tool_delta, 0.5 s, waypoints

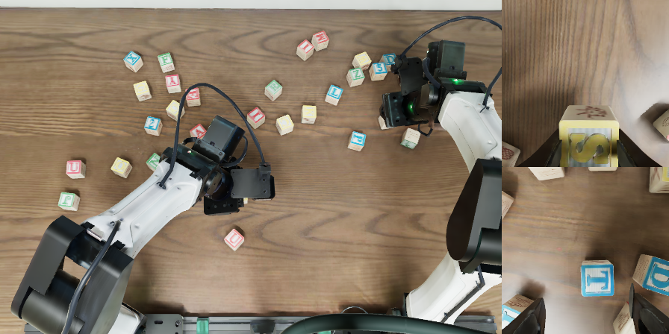R 319 825 421, -9 92 38, 98 2 18, 53. L -15 842 236, 33 94 8, 5 6 -100, 30. Camera 911, 1 94 33, 100 -2 0

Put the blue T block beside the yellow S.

R500505507497499500499 L505501496498505505494
